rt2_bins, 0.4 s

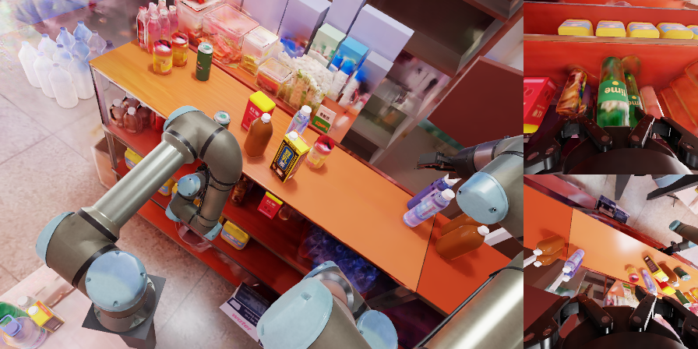R 375 -364 1224, 50 -4 -86, 1 100 -4, 87. L 640 169 550, 71 -29 -64, 38 93 0, 87. Camera -169 152 1730, 59 -12 -79, 15 -95 26

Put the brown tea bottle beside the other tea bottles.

0 155 173 108 129 127 133 74 93 142 142 128 128 128 0
